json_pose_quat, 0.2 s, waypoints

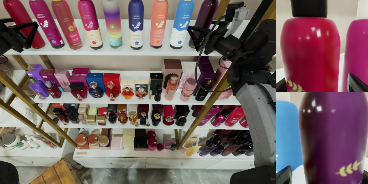R 495 -216 386, 77 62 13, 63 -78 -4, 72. L 490 334 397, 86 -49 15, -50 -87 3, 65. Camera 43 -21 616, 62 0 -78, 1 -100 0
{"right": {"position": [0.495, -0.216, 0.386], "rotation": [0.263, -0.626, -0.207, -0.704], "gripper": 0.072}, "left": {"position": [0.490, 0.334, 0.397], "rotation": [0.202, 0.634, -0.158, 0.730], "gripper": 0.065}}

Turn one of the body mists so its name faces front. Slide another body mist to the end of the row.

{"right": {"position": [0.499, -0.220, 0.392], "rotation": [0.245, -0.621, -0.208, -0.715], "gripper": 0.059}, "left": {"position": [0.495, 0.337, 0.392], "rotation": [0.193, 0.636, -0.150, 0.732], "gripper": 0.053}}
